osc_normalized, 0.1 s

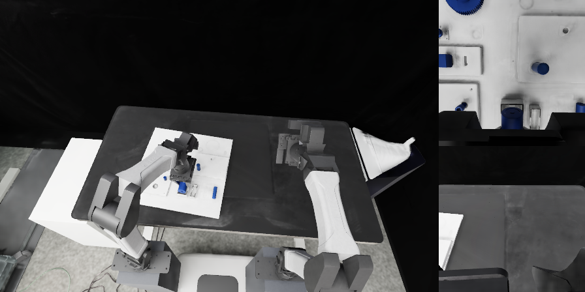R 332 -250 207, 72 1 -69, 1 -100 -1, 72. L 275 137 57, 21 -3 -98, -12 -99 0, 29. Camera -118 -5 913, 56 1 -83, 5 -100 3

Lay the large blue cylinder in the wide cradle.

[0.000, 0.000, 0.000, 0.000, 0.000, 0.000, -0.95, 0.010, -0.002, -0.015, 0.000, 0.000, 0.000, 1.00]
